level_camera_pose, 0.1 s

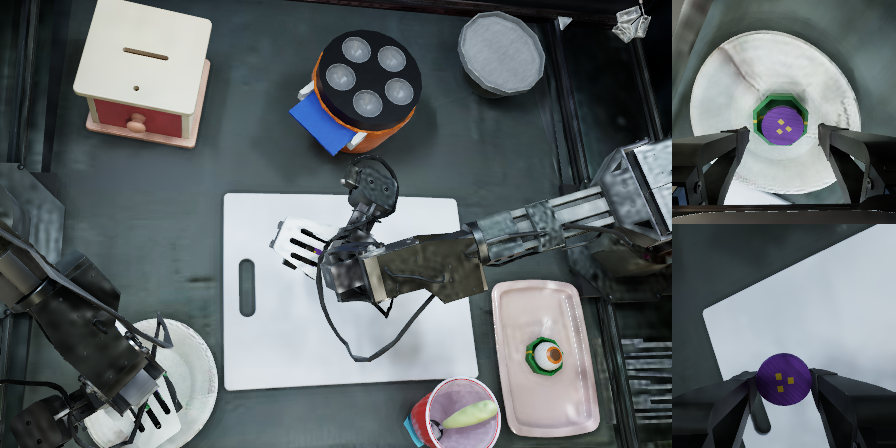R 143 769 220, -13 92 36, 93 24 -29, 38. L -52 801 56, 1 100 0, -59 1 81, 56. Camera 854, 22 92 32, 97 -23 0
R536692305487592536593524471038 L487700264501600500441501581056

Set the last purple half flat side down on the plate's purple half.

R536687302473581553596525511027 L490694267516598489429519568062
